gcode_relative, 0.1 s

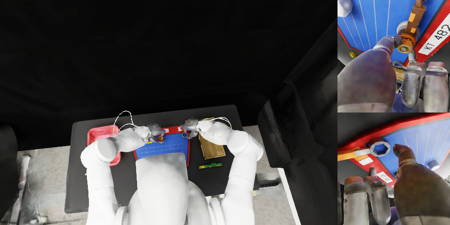R 486 -149 56, -6 16 -99, -90 -44 -2, 56, tips -56 -62 199, -53 -129 199, -26 -77 96, -8 -80 90, 10 -87 79. L 467 25 60, -9 -13 -99, 85 -52 -1, 23, tips -46 79 192, -45 112 193, -25 79 99, -6 81 93, 14 87 83. Camera 62 -8 1295, 43 -3 -90, -9 -100 -1

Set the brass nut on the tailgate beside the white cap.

T1 G91 G1 X0.4 Y0.0 Z0.5 A0.0 B0.0 C0.0 S58.8
T2 G91 G1 X0.0 Y0.0 Z0.0 A0.0 B0.0 C0.0 S0.0
